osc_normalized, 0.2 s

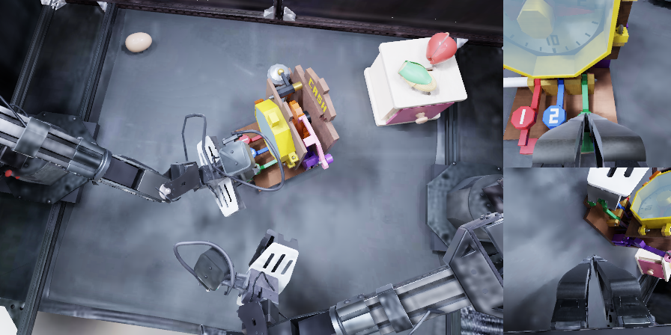R -110 -41 112, 69 5 -72, 70 -32 64, 0. L 22 7 65, 39 -66 -64, -86 -50 -1, 0. Camera -128 -18 718, 23 4 -97, 13 -99 -1

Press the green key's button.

[0.000, 0.000, 0.000, 0.000, 0.000, 0.000, 1.00, 0.004, -0.008, 0.041, 0.000, 0.000, 0.000, 1.00]
